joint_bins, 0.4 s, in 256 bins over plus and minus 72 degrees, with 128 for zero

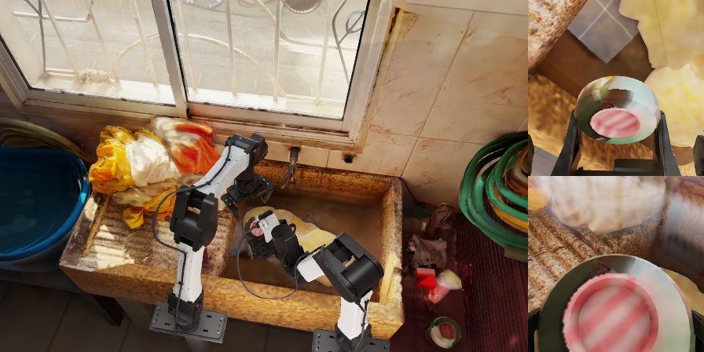R joints 47 100 29 44 3 1, 292 73 236, 65 62 -45, 69 -72 1, 90. L joints -16 112 100 -84 8 -60, 327 110 310, -13 -10 -99, 69 -72 -2, 98. Camera -338 -43 1414, 58 10 -81, 16 -99 0

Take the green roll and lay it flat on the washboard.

128 128 128 128 128 128 170 128 128 128 128 128 128 255
